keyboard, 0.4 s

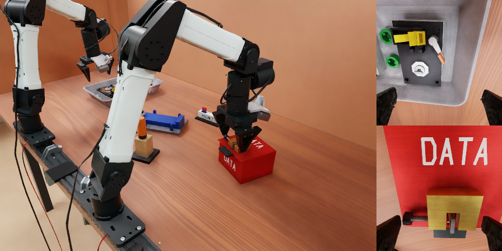R 129 417 654, 2 100 2, 42 1 -91, 91. L -383 402 1138, 4 99 10, -71 10 -69, 90. Camera 521, 0 50 87, 100 0 0

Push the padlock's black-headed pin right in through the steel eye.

R> s1 x4
